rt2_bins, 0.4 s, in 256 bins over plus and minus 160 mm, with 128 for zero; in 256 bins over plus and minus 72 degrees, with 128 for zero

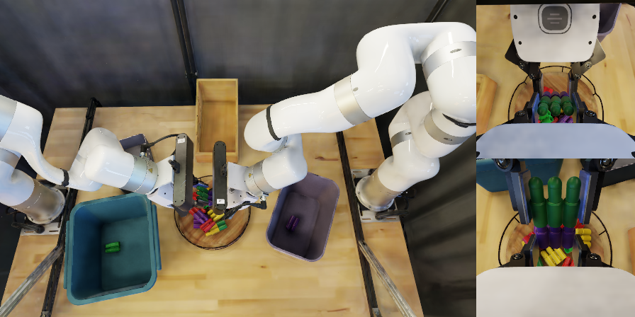R -48 -23 157, 0 64 -76, 100 0 0, 43. L -49 9 199, 0 -64 -77, -100 0 0, 43. Camera -320 -88 991, 43 0 -90, -4 -100 -1

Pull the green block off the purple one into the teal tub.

0 127 126 123 128 128 128 255 128 134 141 128 128 128 255
